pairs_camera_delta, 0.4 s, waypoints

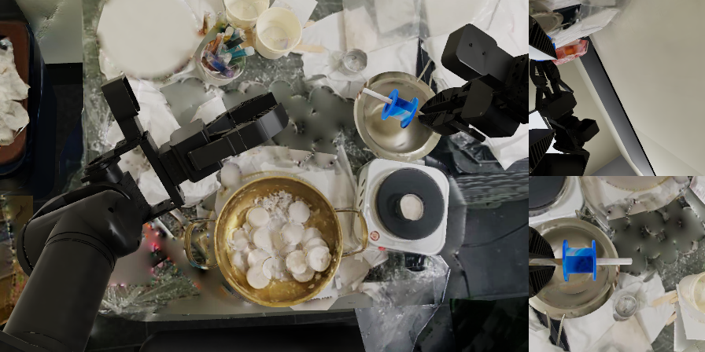R 241 -87 852, -43 7 90, 36 -90 24, 7. L 20 -87 743, 89 -46 -1, 14 30 -94, 72. Camera 877, 17 -19 -97

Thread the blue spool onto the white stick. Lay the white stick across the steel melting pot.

R: position x=+11 y=+1 z=+9 rotation rx=-0.1 ry=+0.4 rz=+1.3 grip=-7 | L: position x=+0 y=+0 z=+0 rotation rx=+0.0 ry=+0.2 rz=-0.2 grip=-1
